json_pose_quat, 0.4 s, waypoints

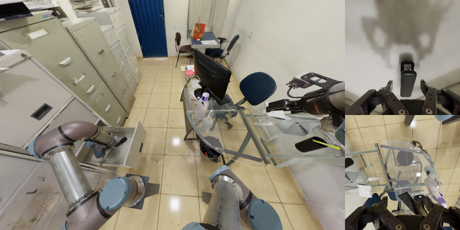R 370 -369 433, 48 -2 -88, 3 100 -1, 87. L 387 758 -308, 41 -28 -87, 55 84 -1, 69. Camera 57 26 771, 58 12 -80, 13 -99 -5
{"right": {"position": [0.370, -0.369, 0.433], "rotation": [0.247, 0.012, 0.969, -0.009], "gripper": 0.087}, "left": {"position": [0.387, 0.758, -0.308], "rotation": [0.246, 0.275, 0.926, -0.077], "gripper": 0.069}}

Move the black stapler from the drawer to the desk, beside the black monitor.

{"left": {"position": [0.397, 0.751, -0.328], "rotation": [0.243, 0.269, 0.929, -0.075], "gripper": 0.070}}
